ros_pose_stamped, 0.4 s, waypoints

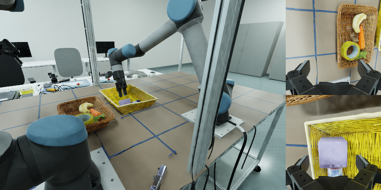R 408 7 103, -44 3 -90, 90 -6 -44, 85. L 406 501 327, 0 -36 -93, 1 -93 36, 85. Camera -343 355 440, 77 -52 -38, -56 -83 0
right_pose: {position: {x: 0.4076, y: 0.0071, z: 0.1032}, orientation: {x: -0.713, y: -0.664, z: 0.154, w: 0.164}}
right_gripper: {position: 0.0847}
left_pose: {position: {x: 0.4064, y: 0.5010, z: 0.3268}, orientation: {x: 0.983, y: 0.007, z: 0.000, w: 0.185}}
left_gripper: {position: 0.0847}

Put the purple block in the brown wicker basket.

right_pose: {position: {x: 0.3892, y: 0.0039, z: 0.0621}, orientation: {x: -0.713, y: -0.664, z: 0.154, w: 0.164}}
right_gripper: {position: 0.0848}
left_pose: {position: {x: 0.4063, y: 0.5010, z: 0.3266}, orientation: {x: 0.983, y: 0.008, z: -0.001, w: 0.185}}
left_gripper: {position: 0.0849}
